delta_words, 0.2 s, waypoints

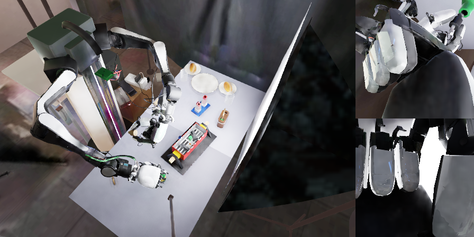R -90 1029 408, 44 51 74, -87 2 50, 20, tips 33 92 71, 35 45 76, 22 74 4, 40 70 -7, 51 71 -24. L -191 852 502, -88 -21 -42, 12 76 -63, 24, tips 35 -94 82, 36 -42 83, 20 -70 21, 33 -71 6, 48 -69 -7. Camera 1161, 0 83 56, 100 0 0

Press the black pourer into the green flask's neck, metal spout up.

R right 4 down 3 near 1 tipaway 0 close 20t500500500 L right 0 tipaway 0 close 24t500500500i500500500
